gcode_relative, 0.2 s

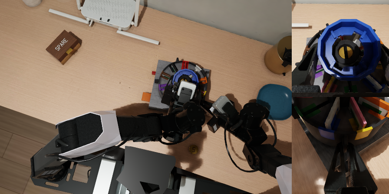R 299 -130 97, 46 74 -49, 85 -53 0, 6. L 340 -50 158, 91 -7 -40, -8 -100 -1, 79. Camera 99 21 929, 22 5 -98, 21 -98 0

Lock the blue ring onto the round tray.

T1 G91 G1 X0.0 Y0.0 Z0.0 A0.0 B0.0 C0.0 S0.0
T2 G91 G1 X-0.9 Y-0.1 Z2.8 A-0.1 B0.0 C-6.9 S38.1
